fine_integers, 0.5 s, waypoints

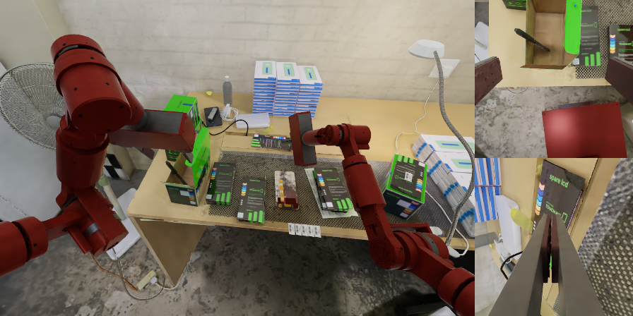R 751 -183 71, 71 14 -69, -67 -13 -73, 1. L 492 162 256, 42 -5 -91, -13 -99 -1, 90. Base. Head 0 45. Camera 111 1 629, 71 0 -71, 0 -100 -1
75146,-18296,7096,-18766,15455,-6669,72,49182,16194,25568,30415,-2021,6689,8989,0,0,0,0,7852

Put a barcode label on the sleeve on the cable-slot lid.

80386,-17675,4658,-19000,15513,-6367,0,49181,16210,25553,30417,-1995,6660,8999,11,3,5,-1,7845
